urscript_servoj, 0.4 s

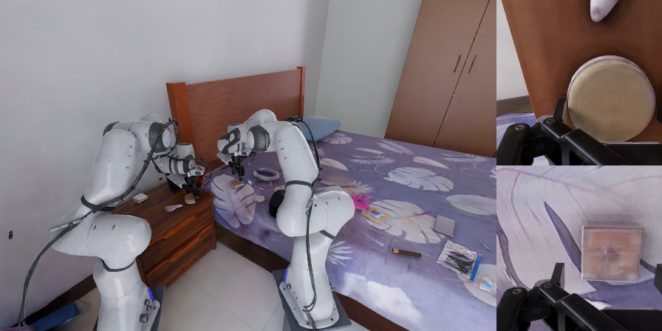R joints 12 48 1 -77 -3 125 83, 723 -140 78, 1 -2 -100, 94 35 0, 89. L joints -13 41 -2 -101 1 142 39, 640 137 10, 1 -1 -100, 82 57 0, 89. Camera -535 -9 794, 88 -14 -45, -16 -99 0
servoj([0.2163, 0.8383, 0.0187, -1.3356, -0.0458, 2.1772, 1.4446]) # right
rq_move(0) # right
servoj([-0.2308, 0.7233, -0.0266, -1.7542, 0.0167, 2.4836, 0.6771]) # left
rq_move(0) # left

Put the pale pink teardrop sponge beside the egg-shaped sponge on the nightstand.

servoj([0.2112, 0.8486, 0.0242, -1.3199, -0.0300, 2.1659, 1.4292]) # right
servoj([-0.2043, 0.6259, -0.0354, -1.8273, 0.0340, 2.4495, 0.7466]) # left
